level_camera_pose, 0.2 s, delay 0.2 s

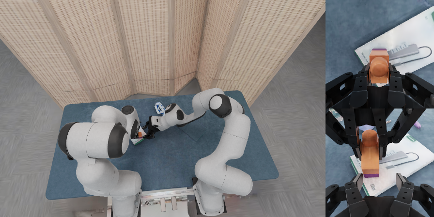R -151 1144 519, -75 66 -6, -9 -2 100, 60. L -198 1121 497, 1 100 1, -13 -1 99, 28. Camera 1190, -1 85 53, 100 1 0
R462786380425566494491498600060 L450780374501600501487499599028

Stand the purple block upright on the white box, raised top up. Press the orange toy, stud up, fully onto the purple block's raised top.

R477776379424565497497501600060 L450780375502600500486500599066
